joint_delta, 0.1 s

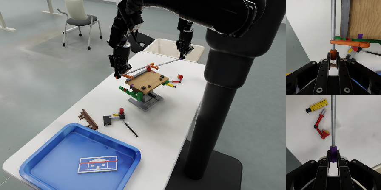R joints 76 -42 -30 95 -101 37 2, 289 -273 138, 3 0 -100, 89 -45 3, 16. L joints -100 3 44 -63 -59 23 36, 446 168 182, 19 7 -98, -96 22 -17, 16. Camera -76 807 677, 41 -69 -60, -86 -52 1

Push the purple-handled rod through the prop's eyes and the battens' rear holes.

R526521461530391481528484 L502495509503493495496484
